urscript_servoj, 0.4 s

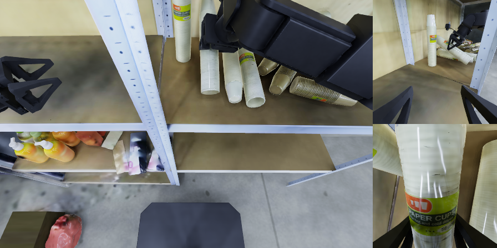R joints -65 23 70 -99 -77 -61 56, 643 -41 104, 49 30 -82, 16 -95 -25, 48. L joints -2 -61 0 91 58 -54 4, 497 326 144, 57 -82 1, -82 -57 0, 67. Torso joints 12. Base. Camera 217 23 406, 49 0 -87, 0 -100 0
servoj([-1.1389, 0.3972, 1.2299, -1.7247, -1.3473, -1.0677, 0.9842]) # right
rq_move(133) # right
servoj([-0.0291, -1.0577, -0.0067, 1.5823, 1.0086, -0.9482, 0.0650]) # left
rq_move(83) # left
set_torso([0.012])
set_base([0.000, 0.000, 0.0000])

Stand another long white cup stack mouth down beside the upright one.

servoj([-1.0302, 0.4204, 1.2560, -1.9180, -1.0929, -1.1390, 0.6660]) # right
rq_move(161) # right
rq_move(81) # left
set_base([0.000, 0.000, 0.0004])
